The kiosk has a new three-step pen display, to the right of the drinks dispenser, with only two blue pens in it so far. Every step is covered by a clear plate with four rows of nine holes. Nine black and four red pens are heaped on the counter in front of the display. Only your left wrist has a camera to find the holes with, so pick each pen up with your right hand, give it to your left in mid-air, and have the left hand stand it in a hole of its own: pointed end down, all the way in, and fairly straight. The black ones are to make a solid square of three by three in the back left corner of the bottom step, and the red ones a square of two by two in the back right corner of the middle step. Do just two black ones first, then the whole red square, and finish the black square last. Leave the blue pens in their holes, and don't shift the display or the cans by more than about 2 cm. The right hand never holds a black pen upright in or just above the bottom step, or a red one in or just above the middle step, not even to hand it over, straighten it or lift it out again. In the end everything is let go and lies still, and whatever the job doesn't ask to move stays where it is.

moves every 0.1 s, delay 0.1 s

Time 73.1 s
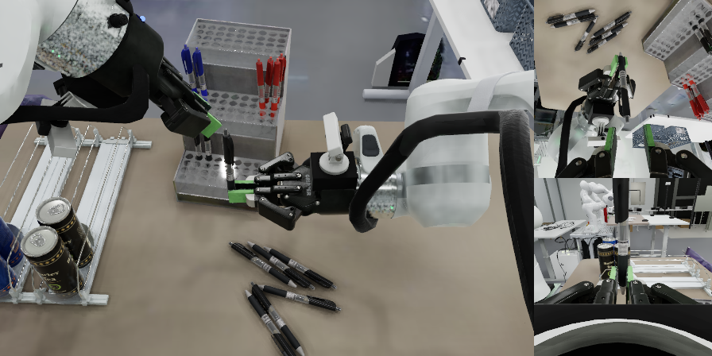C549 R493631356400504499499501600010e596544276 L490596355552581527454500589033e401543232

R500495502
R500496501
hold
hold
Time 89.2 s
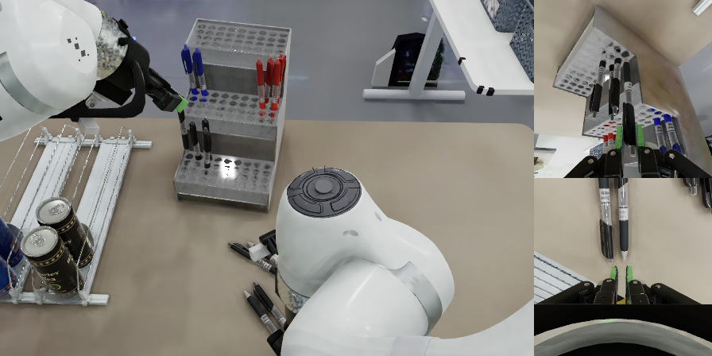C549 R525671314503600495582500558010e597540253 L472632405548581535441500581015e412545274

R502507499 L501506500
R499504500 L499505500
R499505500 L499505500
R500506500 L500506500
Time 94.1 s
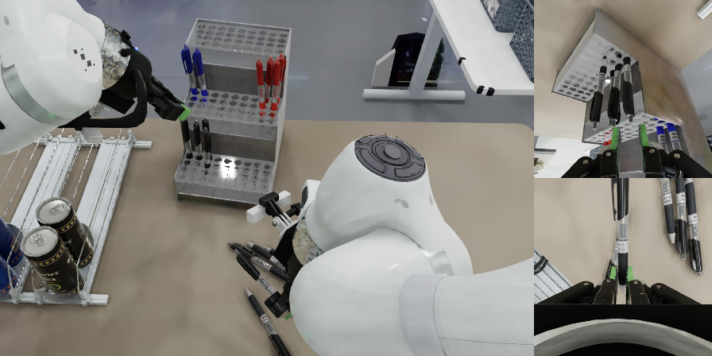C549 R515664327473596499567519572010e599540253 L471634403548580535441500581028e412545274

R488479514504489519491 L505474473499502501500
R488480514505490519491 L511475467499503500500
R487480514506490520491 L513475465500503501500
R487479515507491521491 L515475464500503501500
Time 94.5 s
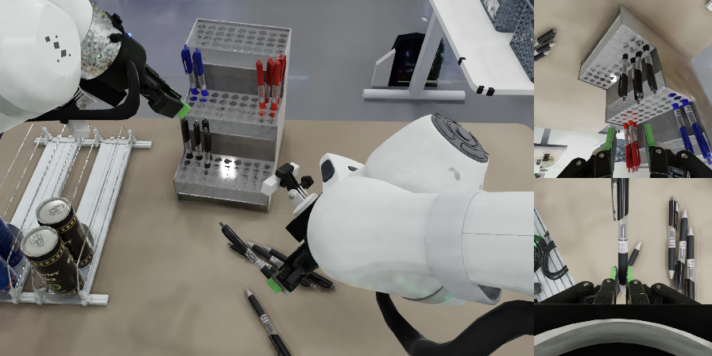C549 R510655334448585499548530583010e602540253 L475622392549581533445500583034e408542262

R487479515507491520491 L515476464500503501500
R487479517508491521491 L514476465500503500500
R485480518509491522491 L513476465499502500500
R485480520511492524491 L514475464499503501500
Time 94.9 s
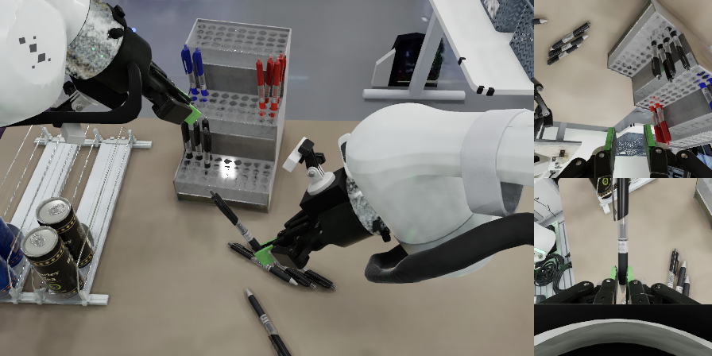C549 R505646340425566499527531591010e604540256 L481611376551581530449500586034e405541248

R484478520512492524491 L514474465500503501500
R483477522515493527491 L514475467500502500500
R483476525516494529491 L514477466500503500500
R484479525516497529491 L510482474
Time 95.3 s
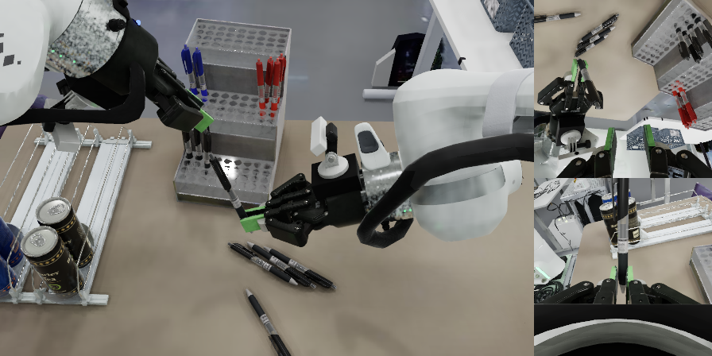C549 R498636349406534499506518598010e601541264 L488600361552581528453500588034e402542237

R485481523515497527491 L507486482499501501500
R489487514510499517491 L503495492
R494493509506500509491 L502498498
R497493502503500503491
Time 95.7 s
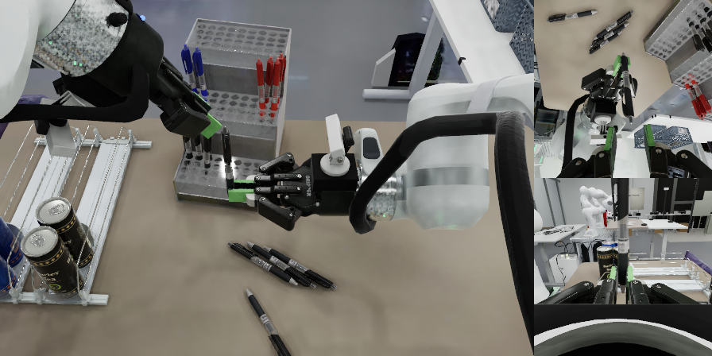C549 R493630357400503500500501600010e595545277 L491595354552582526455500589034e400543232

R498496500
hold
hold
hold
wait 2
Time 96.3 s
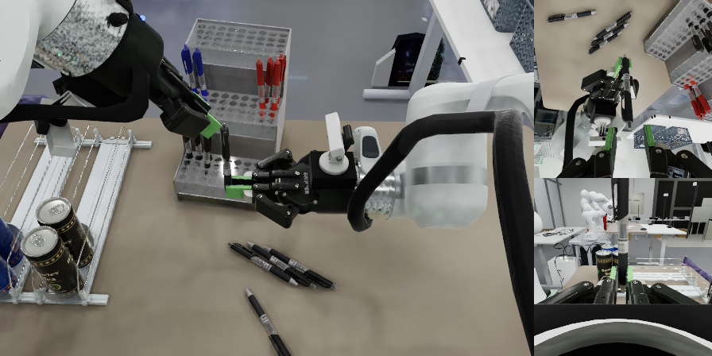C549 R492629357400501499499499600010e595545277 L490595354552582526455500589034e400543232

hold
L502503501
L504507503
L508515505
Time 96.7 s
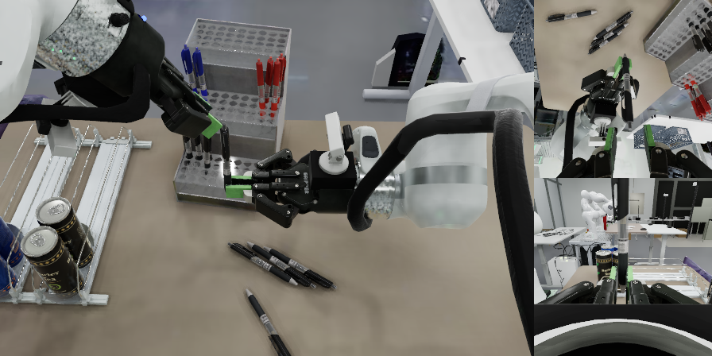C549 R492629357400501499499499600010e595545277 L491596355552582526455500589034e401543233

L510520506
L510517505
L508512504
L504505501501500500466
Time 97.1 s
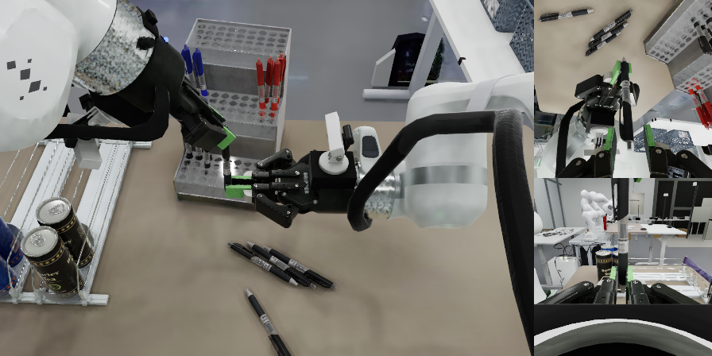C549 R492629357400501499499499600010e595545277 L495603357551582526455500589034e402542237

L503503500501500500466
L501500500501500500469
R500499500 L499499500500500500479
R500498499500500501519 L498498501500500500484
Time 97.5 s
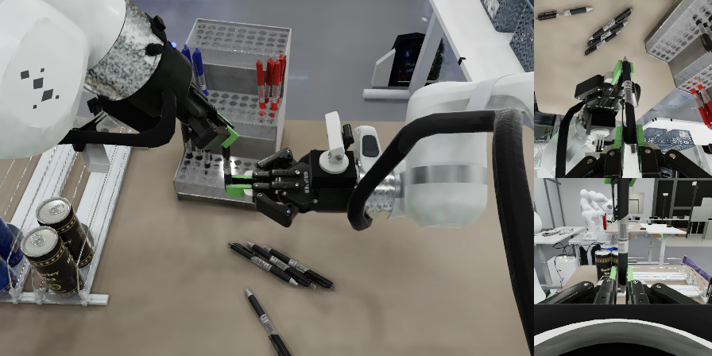C549 R492629357400501500500499600010e595545277 L496604357551582527455499589016e403542238

R501497499500500501519 L498497501500500500484
R507497499500500500518 L498497501500500500484
R514498500500500500508 L498498500
R521501497497500495500 L492505507500499500490
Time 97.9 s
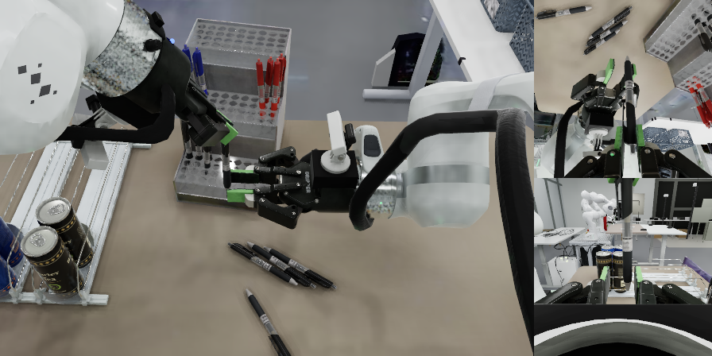C549 R494628357400501499499499600029e596544276 L496603358551581527455499589015e403542238

R524504493493501490500 L485510515500498500490
R517509486488503481500 L475522529501496499490
R509512482484504475500 L470528537500495499490
R502517481484505472500 L465533541500494499490
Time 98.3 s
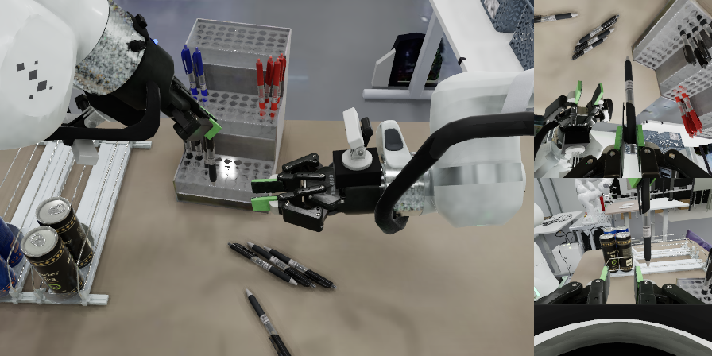C549 R502631353402521500503513599029e601541268 L488609366550581529450499587015e404541242

R503518483484506473500 L466530542500494499490
R505520484486507476500 L470528540501495499490
R505519485487508477500 L472528540501495499490
R504518486489509478500 L487522537501497499490
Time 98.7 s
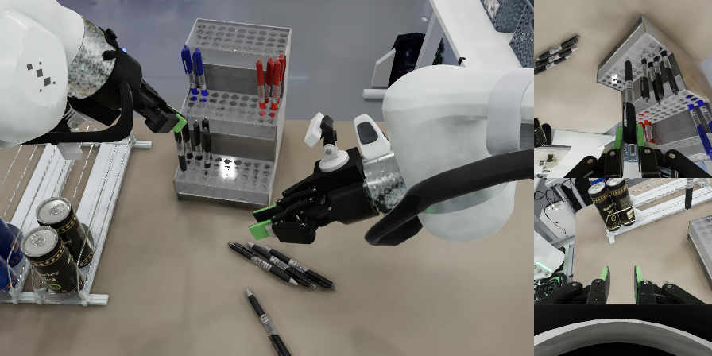C549 R503640346417556500520531593029e604540258 L473623384548581534443500582015e406541254

R504518486491509479500 L500517533500498499490
R504518487492510481500 L511510526
R505518488492510481500 L512508521
R504518490493510482500 L509503512
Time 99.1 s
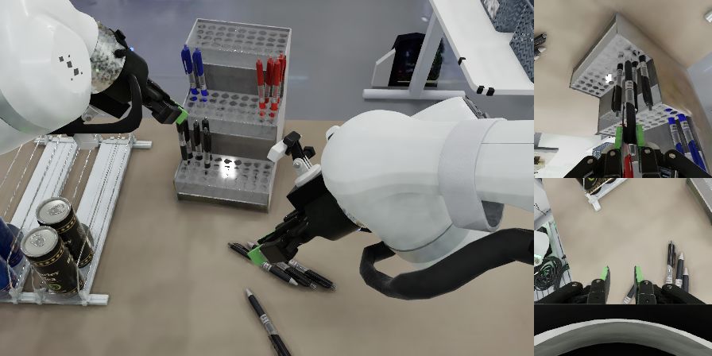C549 R505648340437578500543534584029e602540256 L473630397547581535440500580015e410543267

R504519491494510482500 L504500506
R504520491496510482500
R504519491496511482500
R503520491497511483500
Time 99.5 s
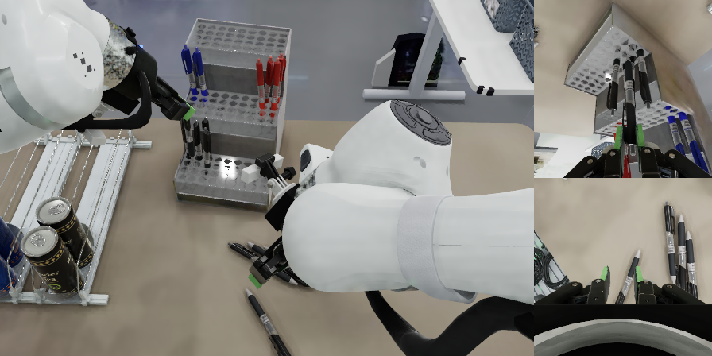C549 R506656335460592500562527573029e599540257 L475631399548581535440500580015e411544270

R504521491497511482500
R503522491498512482500
R503522491499512482500
R502522493500509486500
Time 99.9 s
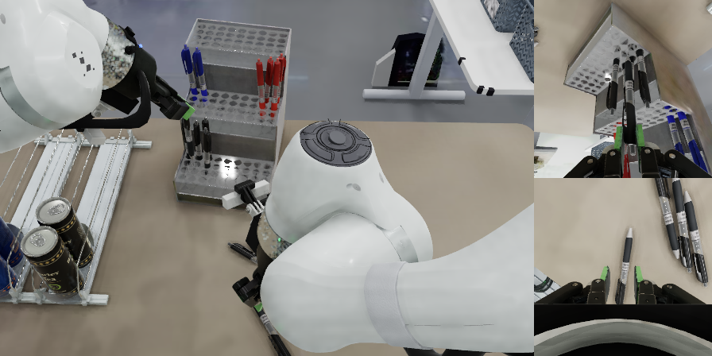C549 R508665330485599501579511560029e594541262 L475631399548580535440500580015e411544270

R501521495500507489500
R501515499500504494500
R500509500
R500503501
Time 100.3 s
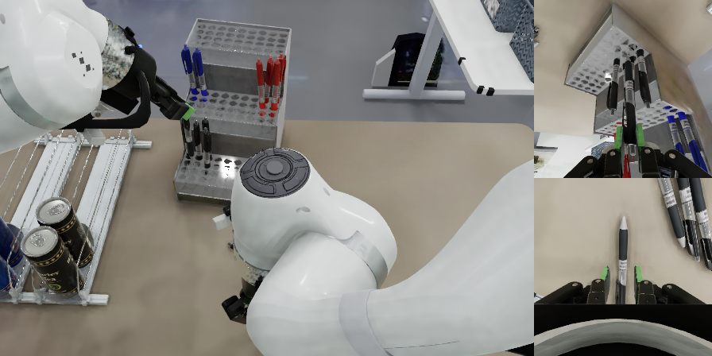C549 R509673328499600501584500554029e590543268 L475631399548580535440500580015e411544270

hold
hold
hold
R500501501 L501501501
R500503500499501500500 L503501501
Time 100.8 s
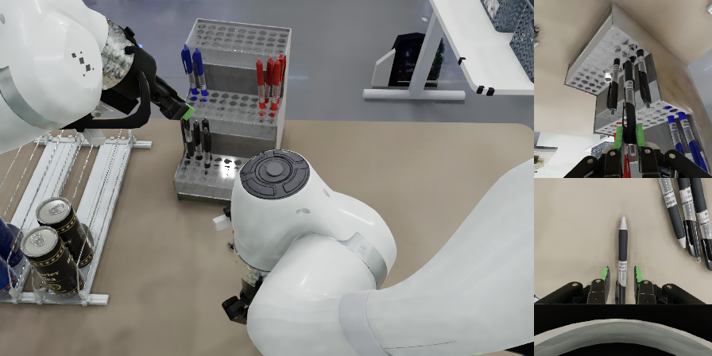C549 R509674328499600501584500554029e589544269 L475631399548580535440500580015e411544270

R499505500 L504502502499500499490
R498507501499501499500 L504503504498500499490
R498505501 L503502504
R500505500 L501503503
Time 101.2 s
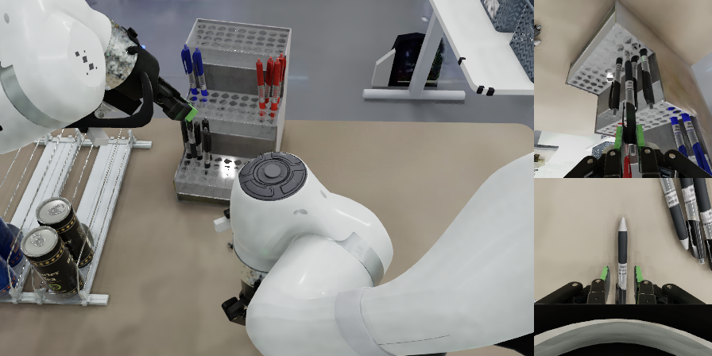C549 R509676328499600500585500553029e588544271 L476631399549581534440502580015e412544271

R501505500 L500505502
R500506500 L501506502
R499506500 L501506502
R499505500 L501507502
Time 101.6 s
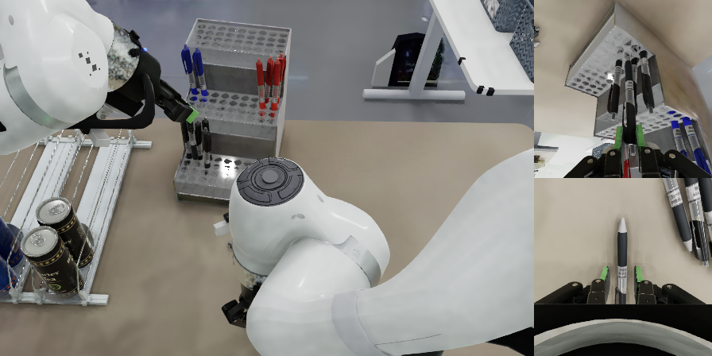C549 R509678328500600500585500553029e588545272 L476633400549581533441502580015e412544272

R500504500 L500507502
R500503501500500500472 L501507502
R500502501500500500472 L501506501
R500501500500500500475 L501506501
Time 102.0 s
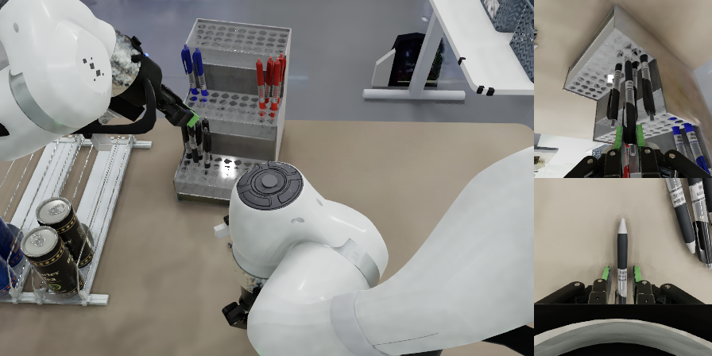C549 R509680328500600500585500553020e587545273 L476636400549581533441502580015e412545273

R499501500500500500486 L501506501
R500501500500500500491 L501505502
R500500500500500500491 L501504502
R500500500500500500491 L501502502
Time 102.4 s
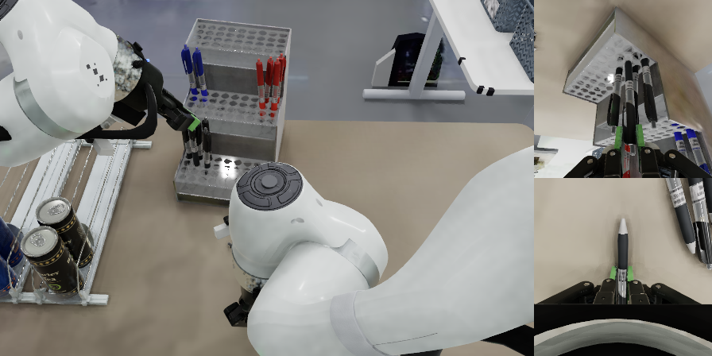C549 R509680328500600500585500553010e587545273 L476638400549581533441502580015e413545274

hold
hold
hold
hold
hold
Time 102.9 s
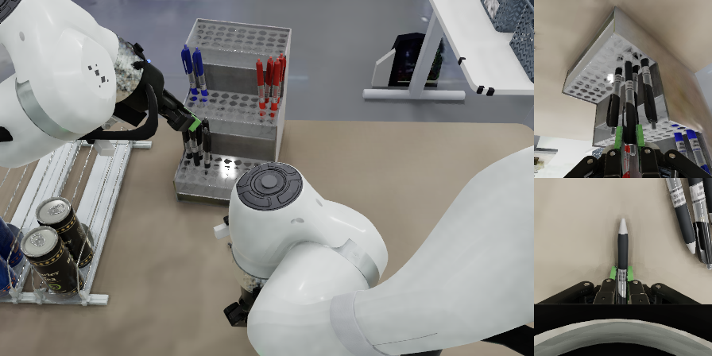C549 R509680328500600500585500553010e587545273 L477638400549581534441502580015e413545274

hold
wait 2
R500496500 L500500500499500499514
R500491500 L500500500499500499506
R498478503499506505491 L500500499500500500506
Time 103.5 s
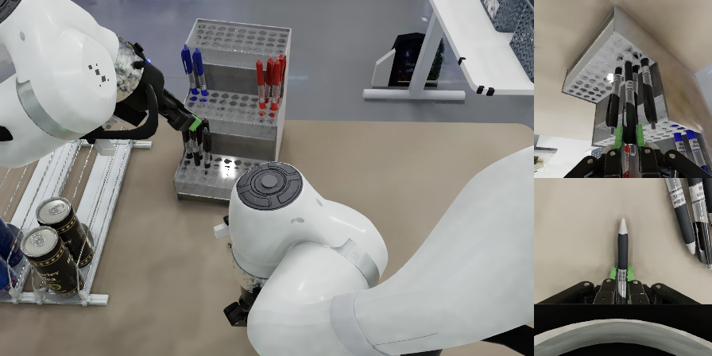C549 R509680328500600500585500553010e587545272 L477638400549581534440503580019e413545275

R497468505498512509491
R496466509496521516491 L498497498
R494469511494527521491 L497494498
R493473513493528523491 L496485493500500500513
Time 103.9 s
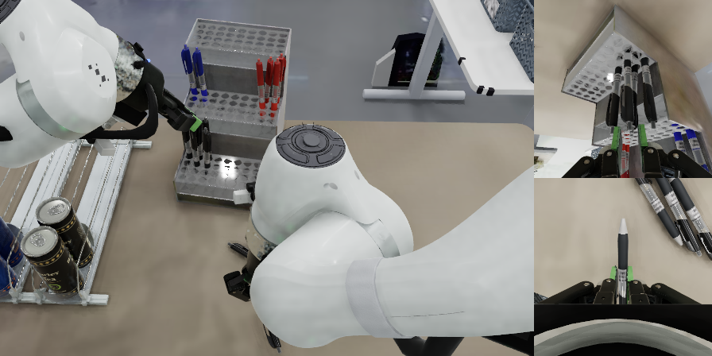C549 R506667332482598499594518529010e592542265 L477637400549580534440502580021e413545274

R493474512491527523491 L495479488499501500513
R491474511488526523491 L500473475500502500510
R492475512486525523491 L505473467500503501500
R490474513482524524491 L512476459500504501500
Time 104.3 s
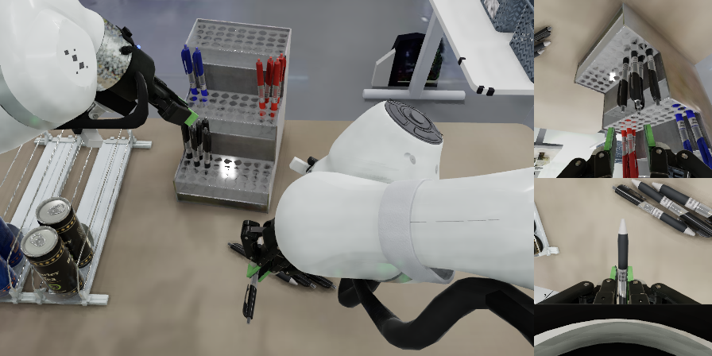C549 R503656338450586499585549483010e597541260 L476628393550580533442502582034e410543266

R489473514479524525491 L514477457500504501500
R489471517475523527491 L514477457500504501500
R489471518471523529491 L515476456500504501500
R488471520467521531491 L515476457500505501500
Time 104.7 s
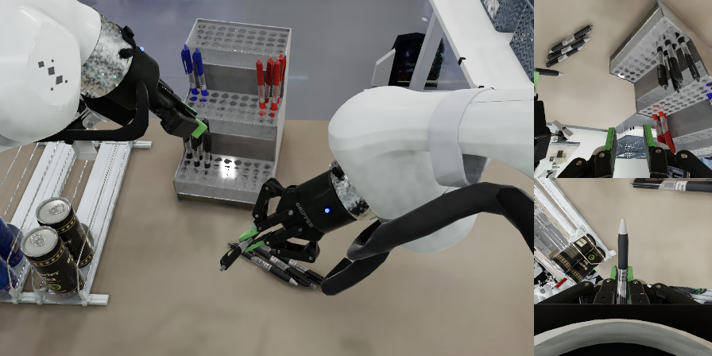C549 R499644345421561498548560436010e598541262 L483617376551581530448501585033e405541250

R488472520465518531491 L514477457500505501500
R488473520463513530491 L512480462500503501500
R489474519463509530491 L511482466500503501500
R492480516472505523491 L506490480
